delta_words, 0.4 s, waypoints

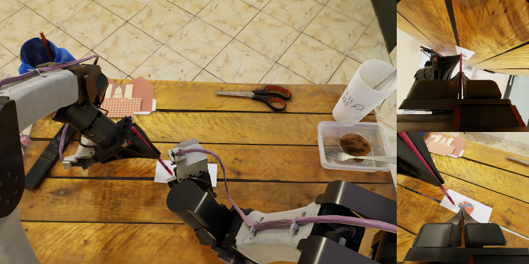R -23 676 249, -33 44 84, 93 -1 37, 0. L -90 629 279, 60 75 -27, 2 33 94, 6. Camera 698, 1 88 47, 100 -1 0

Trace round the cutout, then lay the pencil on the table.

R right 10 down 8 near 2 cw 1 tipright 2 L left 1 up 23 away 3 tipaway 5 close 6
